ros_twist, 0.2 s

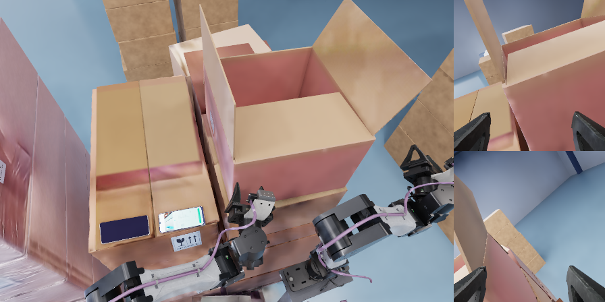R 147 -646 321, 87 -49 5, -38 -72 -59, 62. L 207 -148 306, 94 -34 0, -33 -90 -29, 62. Camera -132 30 1024, 54 -19 -82, -32 -95 0

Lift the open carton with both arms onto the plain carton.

right_twist: {linear: {x: -0.002, y: 0.002, z: -0.001}, angular: {x: 0.00, y: 0.00, z: 0.00}}
right_gripper: {position: 0.063}
left_twist: {linear: {x: 0.000, y: -0.001, z: 0.002}, angular: {x: 0.00, y: 0.00, z: 0.00}}
left_gripper: {position: 0.063}
